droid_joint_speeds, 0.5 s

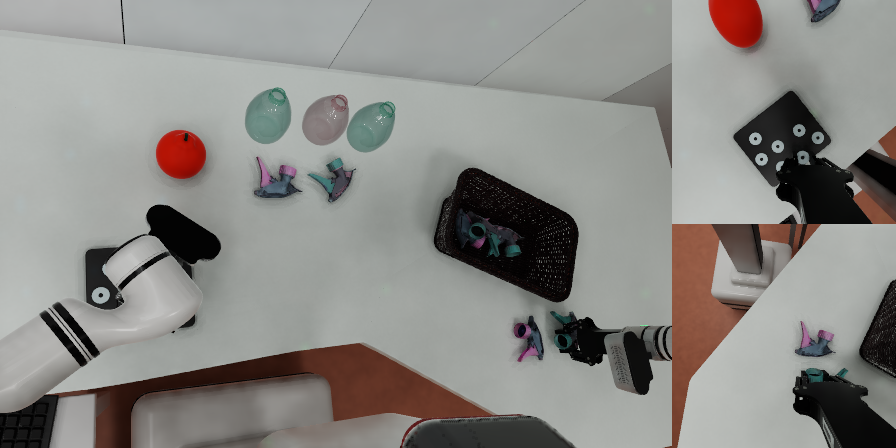R joints 9 52 17 44 154 -45 17, 127 -583 41, 7 8 -99, 99 13 8, 31. L joints -28 -96 -50 -97 -45 85 161, 235 209 36, -1 0 -100, -57 -82 1, 25. Camera 158 207 861, 24 -35 -91, -10 -94 34

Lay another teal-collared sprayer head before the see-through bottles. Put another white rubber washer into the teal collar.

[-0.03, -0.66, 0.04, 0.57, 0.06, -0.11, 0.11, 1.00, -0.06, 0.09, -0.10, -0.20, -0.12, 0.19, -0.09, 0.67]
